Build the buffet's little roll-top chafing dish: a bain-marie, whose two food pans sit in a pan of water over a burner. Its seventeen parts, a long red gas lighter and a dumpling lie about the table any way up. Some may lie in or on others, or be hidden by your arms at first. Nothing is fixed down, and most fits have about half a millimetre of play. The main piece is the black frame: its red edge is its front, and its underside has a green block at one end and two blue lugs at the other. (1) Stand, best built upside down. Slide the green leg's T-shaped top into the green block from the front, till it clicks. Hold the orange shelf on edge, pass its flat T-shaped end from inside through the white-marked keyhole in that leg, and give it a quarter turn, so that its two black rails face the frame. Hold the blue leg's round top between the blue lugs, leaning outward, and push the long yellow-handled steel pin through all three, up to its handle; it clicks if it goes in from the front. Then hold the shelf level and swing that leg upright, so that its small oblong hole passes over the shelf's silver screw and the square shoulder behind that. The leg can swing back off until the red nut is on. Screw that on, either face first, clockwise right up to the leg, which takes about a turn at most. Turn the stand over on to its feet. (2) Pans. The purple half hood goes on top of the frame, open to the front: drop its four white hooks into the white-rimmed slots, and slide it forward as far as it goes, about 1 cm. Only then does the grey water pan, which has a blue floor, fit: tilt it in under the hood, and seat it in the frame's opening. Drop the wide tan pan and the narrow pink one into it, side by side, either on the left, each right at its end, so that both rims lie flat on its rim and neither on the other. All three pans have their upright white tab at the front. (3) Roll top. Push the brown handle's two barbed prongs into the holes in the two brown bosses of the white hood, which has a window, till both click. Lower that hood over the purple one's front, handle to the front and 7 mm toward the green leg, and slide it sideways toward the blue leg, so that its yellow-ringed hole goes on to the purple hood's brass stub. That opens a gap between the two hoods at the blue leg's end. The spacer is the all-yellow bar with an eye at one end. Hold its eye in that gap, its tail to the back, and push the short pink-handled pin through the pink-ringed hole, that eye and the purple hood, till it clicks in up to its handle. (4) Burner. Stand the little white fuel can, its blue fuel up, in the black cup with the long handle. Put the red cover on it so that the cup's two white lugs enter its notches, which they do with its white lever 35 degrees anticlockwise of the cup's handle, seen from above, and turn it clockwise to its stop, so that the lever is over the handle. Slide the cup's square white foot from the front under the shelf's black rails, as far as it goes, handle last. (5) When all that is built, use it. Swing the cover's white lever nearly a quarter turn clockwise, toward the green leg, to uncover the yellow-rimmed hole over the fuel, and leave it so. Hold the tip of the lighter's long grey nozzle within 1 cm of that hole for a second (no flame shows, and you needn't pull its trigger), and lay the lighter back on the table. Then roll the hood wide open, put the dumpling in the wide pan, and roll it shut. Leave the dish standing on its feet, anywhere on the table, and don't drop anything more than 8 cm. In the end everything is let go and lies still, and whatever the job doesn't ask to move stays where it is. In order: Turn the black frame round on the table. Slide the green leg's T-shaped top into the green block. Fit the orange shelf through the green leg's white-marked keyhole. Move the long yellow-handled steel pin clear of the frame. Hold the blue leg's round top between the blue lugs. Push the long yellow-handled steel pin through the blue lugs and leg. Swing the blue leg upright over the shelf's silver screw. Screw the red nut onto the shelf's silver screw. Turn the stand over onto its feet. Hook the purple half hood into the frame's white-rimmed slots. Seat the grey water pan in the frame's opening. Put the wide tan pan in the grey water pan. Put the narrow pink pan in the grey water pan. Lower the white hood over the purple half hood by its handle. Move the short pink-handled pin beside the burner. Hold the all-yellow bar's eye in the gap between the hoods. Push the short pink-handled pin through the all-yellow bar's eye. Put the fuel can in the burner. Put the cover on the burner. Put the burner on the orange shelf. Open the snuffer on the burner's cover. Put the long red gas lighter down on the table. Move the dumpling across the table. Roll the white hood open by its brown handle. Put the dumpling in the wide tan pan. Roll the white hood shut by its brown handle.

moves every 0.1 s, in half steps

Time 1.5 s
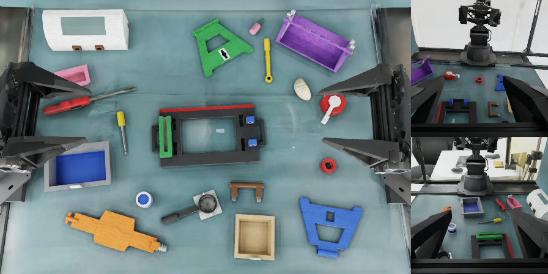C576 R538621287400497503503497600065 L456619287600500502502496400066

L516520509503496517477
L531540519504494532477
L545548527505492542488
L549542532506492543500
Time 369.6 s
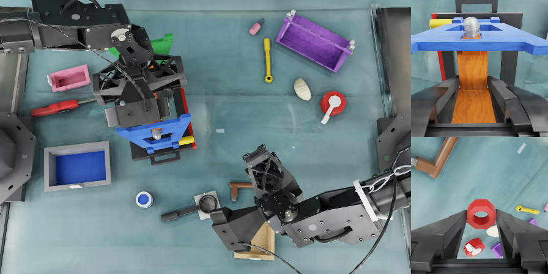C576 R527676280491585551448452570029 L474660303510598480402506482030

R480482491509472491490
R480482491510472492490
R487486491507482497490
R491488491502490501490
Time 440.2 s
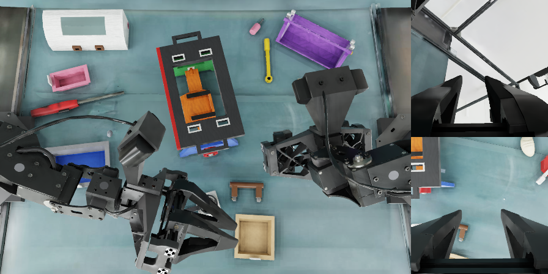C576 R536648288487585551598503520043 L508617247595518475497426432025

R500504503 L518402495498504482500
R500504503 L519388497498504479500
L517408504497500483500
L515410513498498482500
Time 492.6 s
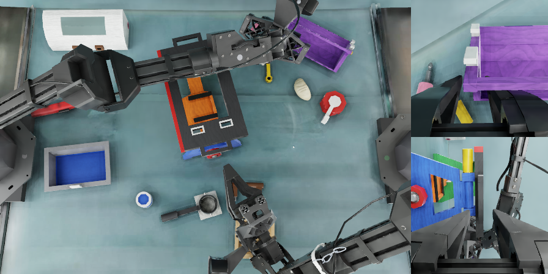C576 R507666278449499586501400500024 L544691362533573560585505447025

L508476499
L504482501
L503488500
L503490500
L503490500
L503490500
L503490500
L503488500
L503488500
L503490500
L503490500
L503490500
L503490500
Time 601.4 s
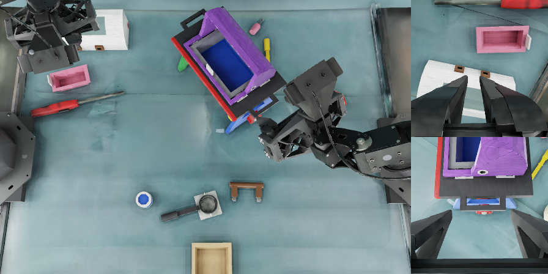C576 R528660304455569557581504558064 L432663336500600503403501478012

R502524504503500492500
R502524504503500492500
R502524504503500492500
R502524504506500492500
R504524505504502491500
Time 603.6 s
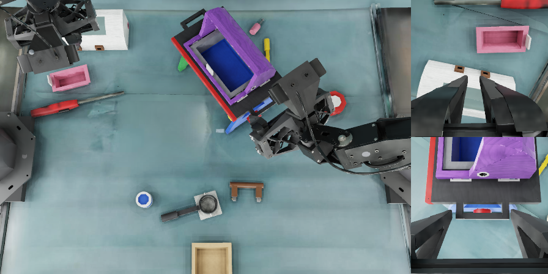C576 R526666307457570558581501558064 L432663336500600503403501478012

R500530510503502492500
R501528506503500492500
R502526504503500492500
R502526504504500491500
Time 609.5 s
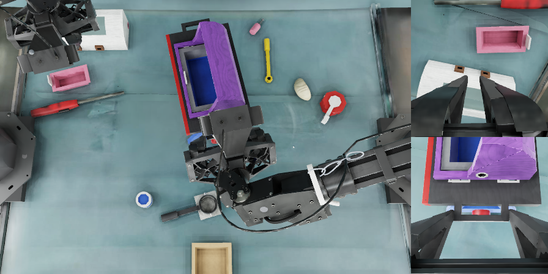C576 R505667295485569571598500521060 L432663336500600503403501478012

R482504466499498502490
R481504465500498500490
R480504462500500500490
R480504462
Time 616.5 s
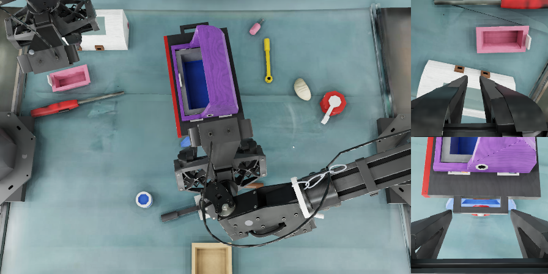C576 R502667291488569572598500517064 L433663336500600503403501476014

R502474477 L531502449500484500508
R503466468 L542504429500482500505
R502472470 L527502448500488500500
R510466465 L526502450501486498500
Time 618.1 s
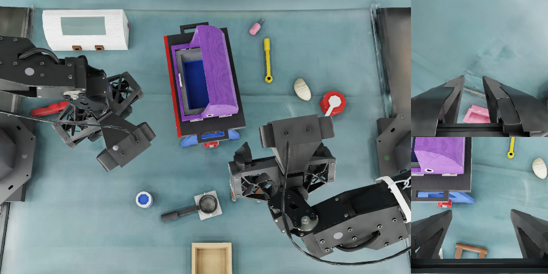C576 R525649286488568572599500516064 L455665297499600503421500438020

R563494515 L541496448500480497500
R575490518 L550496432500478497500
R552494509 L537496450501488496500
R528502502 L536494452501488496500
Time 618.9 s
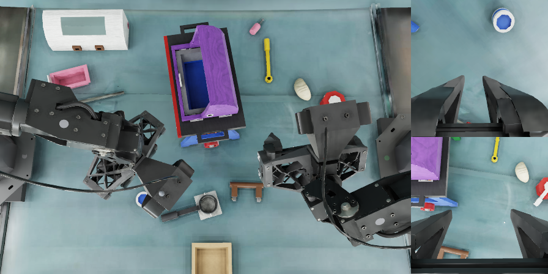C576 R534647290487568572599501517064 L467666278498600502437500423020

R506506495 L542496447501482496500
R506506495 L550494432501480496500
R506506495 L536494449501488496500
R506506495 L537492450501486496500
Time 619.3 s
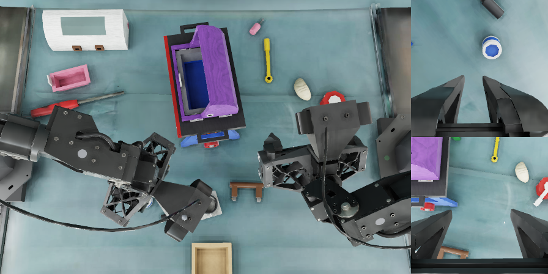C576 R534647290487568572599501517064 L472666269497600503444501417020

R506506495 L543494445500482497500
R506506495 L550494432501480496500
R504504498 L536492449501488496500
R504504498 L536492449499488494500
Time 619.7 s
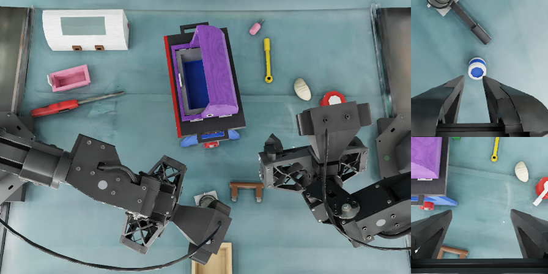C576 R535647289487569572599501517064 L478667259497600503454501411020

R504504498 L543494445499482494500
R504504498 L550496432499478494500
R504504498 L536492449498486496500
R504504498 L535492446499488494500
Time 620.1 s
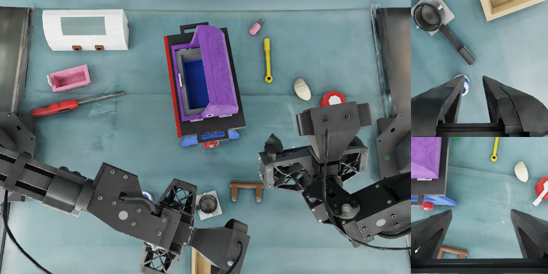C576 R535648289487569572599501517064 L485669249496600503465501406020

R502504497 L543492442499482494500
L550496432499478494500
L536490449499488494500
L534492448499488494500
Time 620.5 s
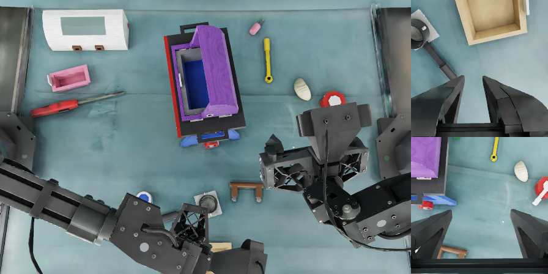C576 R535648289487569572598500517064 L490671239496600503475502403020

L543494442499482494500
L546496437499480494500
L536492449499488494500
L530492457497490493500
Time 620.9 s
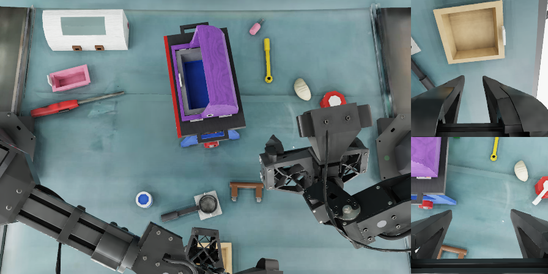C576 R535648289487569572598500517064 L496674230495600503485503401020

L528490463497488493500
L526490470497488493500
L524488473499492492500
L520486475497494493500
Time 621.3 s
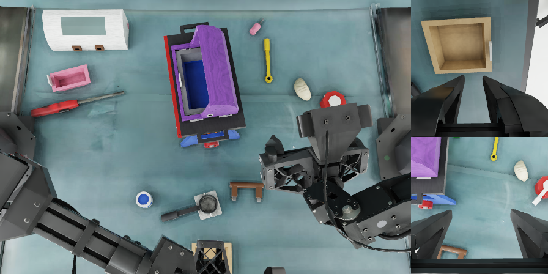C576 R535648289487569572598500517064 L499677226495600503492503400020

L519482477497494493500
L518480481497496493500
L519480484497496493500
L517480483497494493500
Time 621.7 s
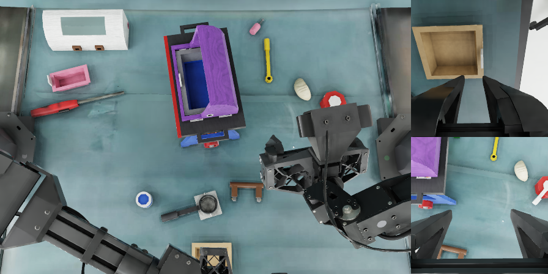C576 R535648289487569572598500517064 L501678223495600503495503400020

L516478484497494493500
L512476486497498493500
L510474492497500493500
L509474494497500493500
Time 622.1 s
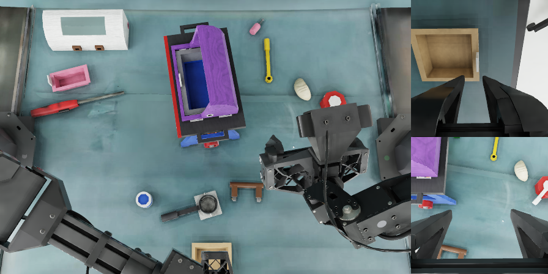C576 R535648289487569572598500517064 L501679222494600503496503400020

L511474495497498493500
L511474495497498493500
L510472497497500493500
L508472496497500493500
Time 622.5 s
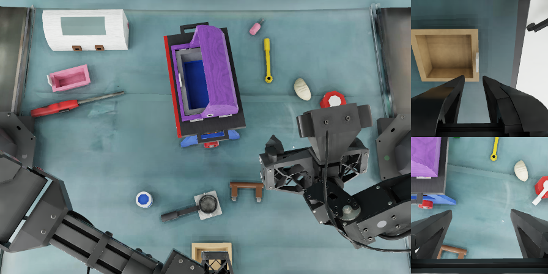C576 R535648289487569572598500517064 L501679222494600503496503400020

L510472497499500492500
L510472497499500492500
L508472496497500493500
L510472497496500492500
L510472497496500492500
L510472497497500493500
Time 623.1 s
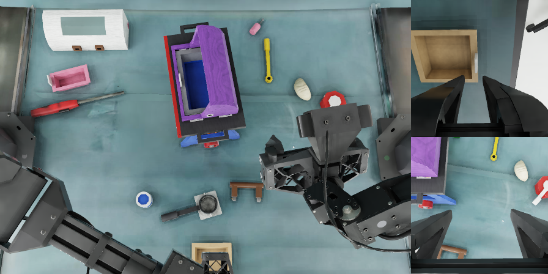C576 R535648289487569572598500517064 L502679221495600503496503400020

L507472497497500493500
L507472497497500493500
L508480499497500493500
L507486497497500493500
L507492497497500493500
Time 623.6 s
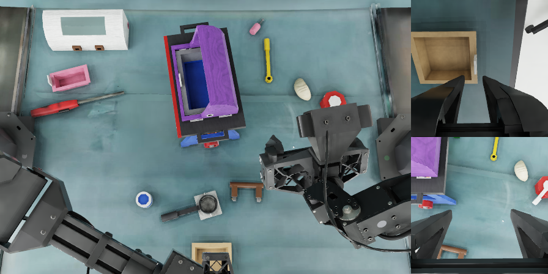C576 R535648289487569572598500517064 L502679221496600503496502400020

L504496498499500494500
L504498498
L504498498
L503494500
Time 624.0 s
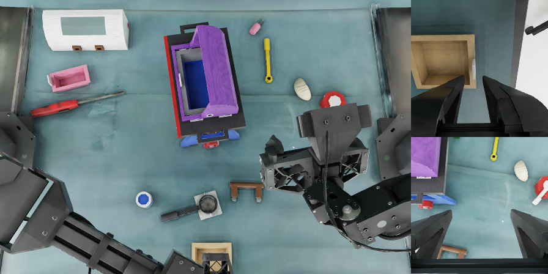C576 R535648289487569572598500517064 L502682221496600502496502400020

L503488500
L503484500
L503484500
L503482500
L503482500
L503482500
L503482500
L503482500
L503482500
L503480500
L503480500
L503480500
L504490501
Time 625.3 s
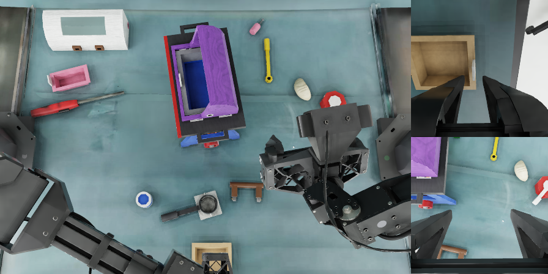C576 R535648289487569572598500517064 L502682221496600502496502400020

L506498499499500494500
L506504499
L503502500
L503500500
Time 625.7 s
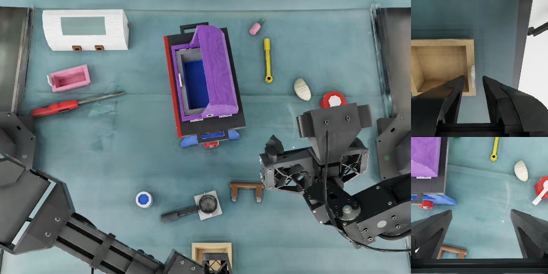C576 R535648289487569572598500517064 L502686221496600502496502400020

L503498500
L504500501
L504498501
L503492500
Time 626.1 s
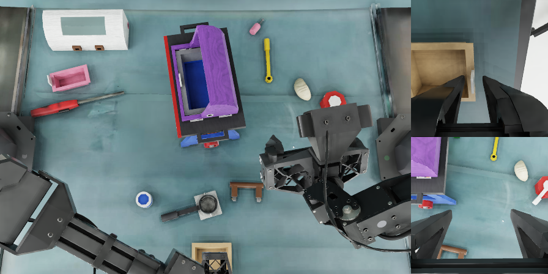C576 R535648289487569572598500517064 L502688221496600502496502400020

L503486500
L504484501
L503484500
L504484498
L504484498
L504484501
L506482499
L506482499
L506482499
L504482498
L504482501
L506482499
L504484501
L507476500497500493500
L508466499499500492500
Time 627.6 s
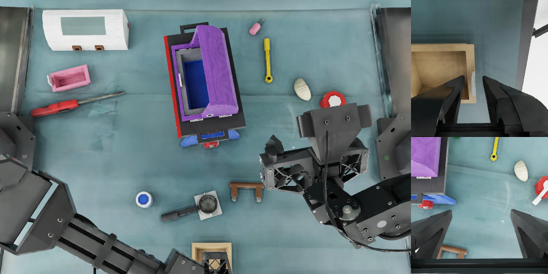C576 R535648289487569572598500517064 L502689221497600503496503400020

L507472500497500493500
L504478498498500496500
L502480497
L504480498
L504480498
L504478498
L504478498
L504478498
L504478498
L504478498
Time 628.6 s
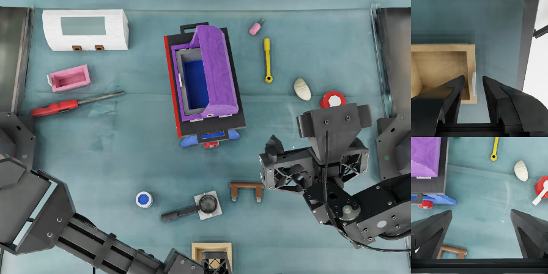C576 R535648289487569572598500517064 L502689221497600503496503400020

L502482497
L502490497
L501496498
hold
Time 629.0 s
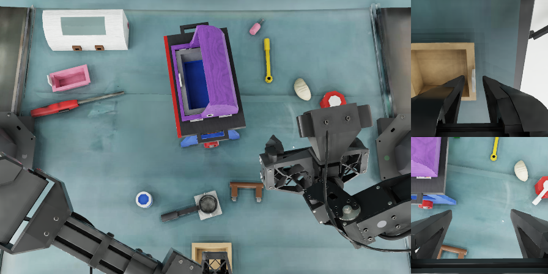C576 R535648289487569572598500517064 L502687221499600502496502400020

hold
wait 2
L502498501500500500480
L500498503502500501480
L502498501500500500492
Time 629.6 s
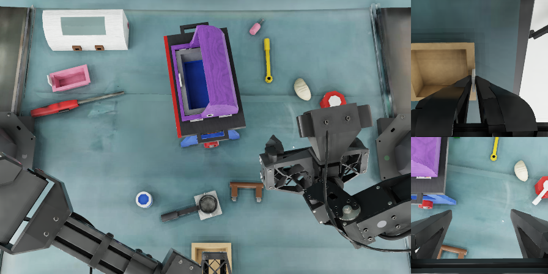C576 R535648289487569572598500517064 L502687221498600502496502400003

hold
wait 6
L500476500
L501452498
L498416510497512500498
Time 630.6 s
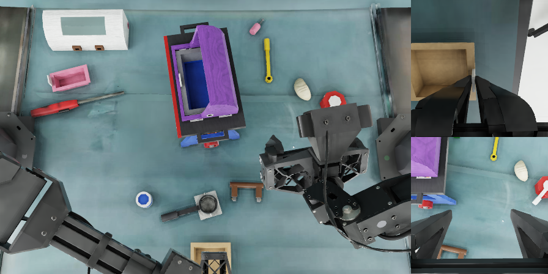C576 R535648289487569572598500517064 L502683221497600503495502400003

L493394524496526502498
L488386545494536501498
L484388565493538503498
L489430554496524502498
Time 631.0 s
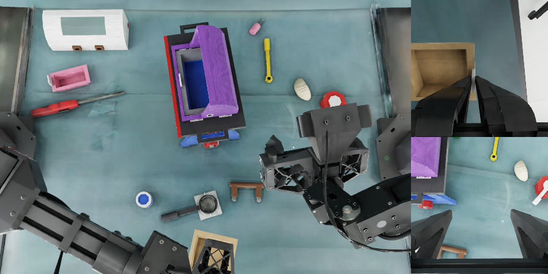C576 R535648289487569572598500517064 L500663227498600499473499404003

L494476533499508504498
L495506511
L493512503
L494512501
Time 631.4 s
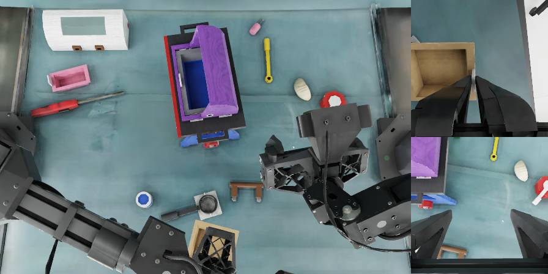C576 R535648289487569572598500517064 L499660230497600499471498404003

L494512501
L496512502
L496510502
L497510500
L497510500
L497510500
L497510500
L497508500
L497508500
L497508500
L499506502
L500504500
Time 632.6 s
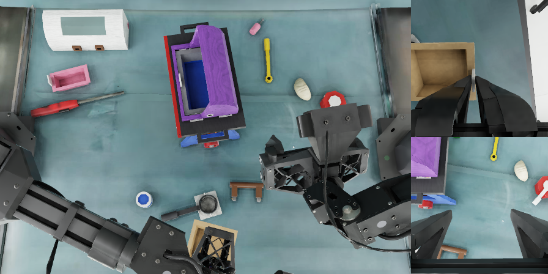C576 R535648289487569572598500517064 L499661230496600499471498404003

L500504500
L500504500
L500504500
L500504500
L500504500
L500504500
L500504500
L500504500
L488474531499516502498
L475444560497532505498
L469420590493538503498
L467412606492538501498
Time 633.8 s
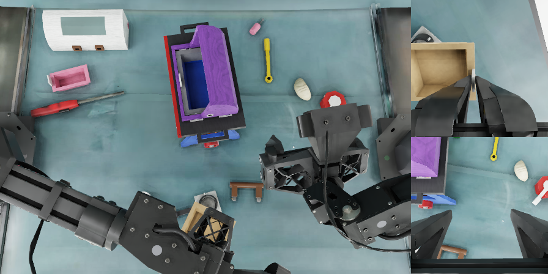C576 R535648289487569572598500517064 L494654239492600499450495413003

L466430601494532501498
L466448586496528502498
L466458576496526502498
L467464575493526503498
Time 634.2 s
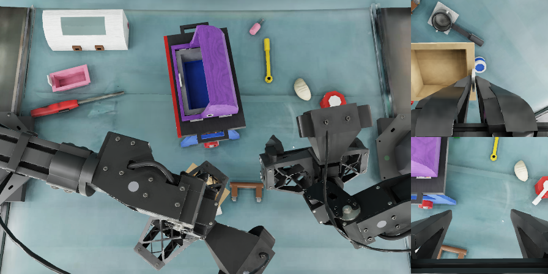C576 R535648289487569572598500517064 L488645254490600498434492425003

L469468579493526503498
L470472581496526502498
L468476580496526502498
L468480580496526502498
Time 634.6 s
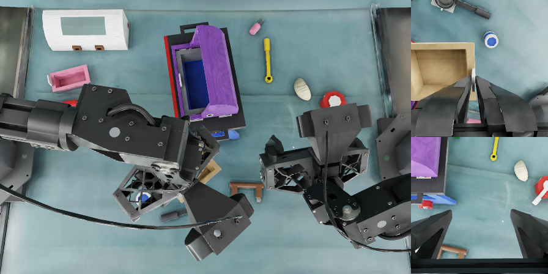C576 R535648289487569572598500517064 L483641267488599497421489440003

L469484583495526504498
L470488584497524505498
L470492584497524505498
L470494581497526505498
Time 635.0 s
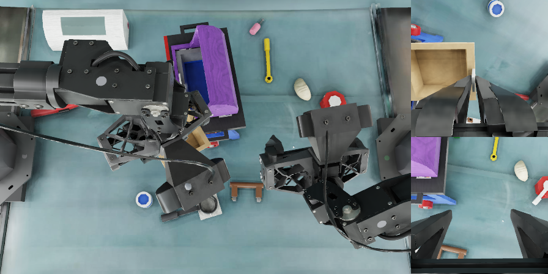C576 R535648289487569572598500517064 L479639280486599497413486453003

L472496583496526502498
L473500584496526502498
L475502585497526505498
L479506583497524505498
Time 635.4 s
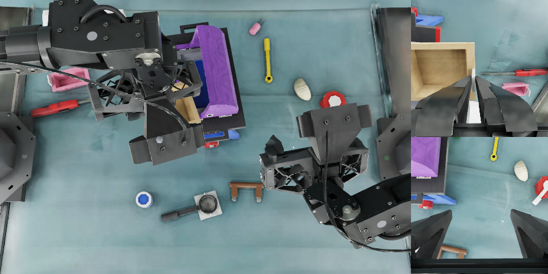C576 R535648289487569572598500517064 L475639294484599498405484471003

L484508575497522505498
L490510564498518503498
L492510553498514503498
L495510538497510505498
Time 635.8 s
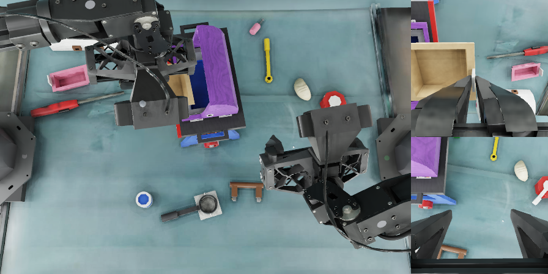C576 R535648289487569572598500517064 L472639306483599499402483486003

L504518525497506505498
L511524515
L516524511
L516520511
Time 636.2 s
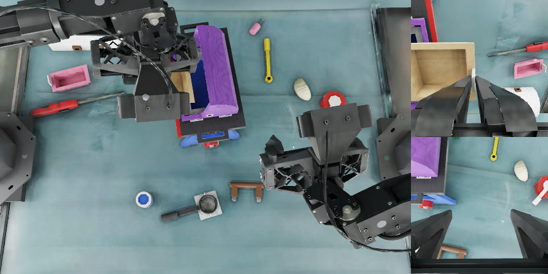C576 R535648289487569572598500517064 L473642308481598498402481488003

L518518510
L516516511
L516518511500500500498
L515514510
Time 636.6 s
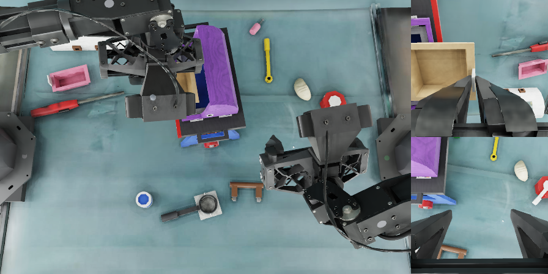C576 R535648289487569572598500517064 L475644309481598499402481489003

L510510510
L507506507
L505506506
L505506506
L505506506
L505506506
L504506505
L504506505
L504506505
L504506505
L504504505
L504506505
L504506505
L504506505
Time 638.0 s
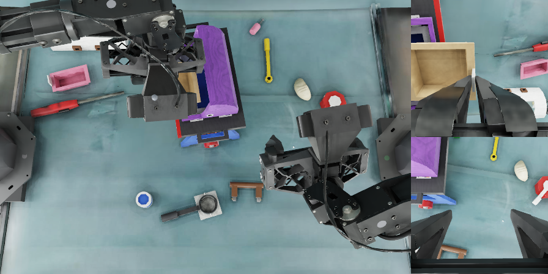C576 R535648289487569572598500517064 L476644310482598499402482489003

L504506505
L504506505
L504506505
L504506505
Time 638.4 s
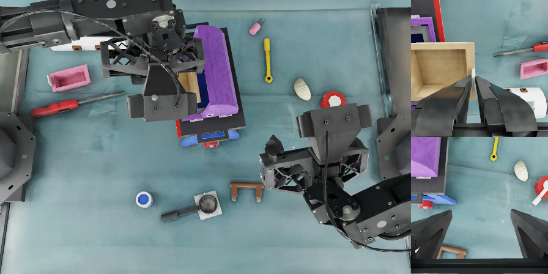C576 R535648289487569572598500517064 L476644310482598499402482489003

L504506505
L504506505
L504506505
L504504505
